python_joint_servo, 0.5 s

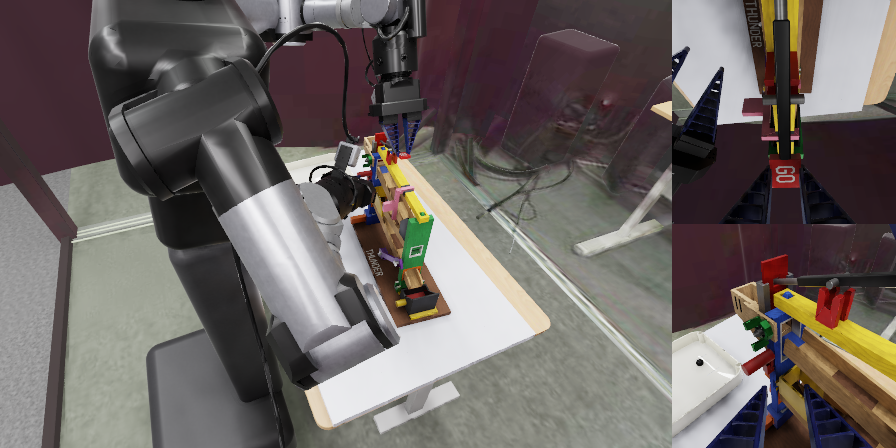R joints -23 -48 75 -130 42 45 -16, 310 17 239, 72 62 -31, 66 -75 3, 29. L joints -70 42 -45 -93 90 81 -53, 377 -21 322, -7 -45 -89, 99 -13 -1, 22. Camera -19 -605 821, 26 64 -72, 92 -38 0
right.servo_j([-0.401, -0.843, 1.303, -2.262, 0.736, 0.787, -0.281])
right.gripper.move(0.029)
left.servo_j([-1.224, 0.733, -0.790, -1.617, 1.577, 1.410, -0.923])
left.gripper.move(0.022)

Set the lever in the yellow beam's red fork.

left.servo_j([-1.246, 0.714, -0.812, -1.605, 1.559, 1.424, -0.943])
left.gripper.move(0.000)
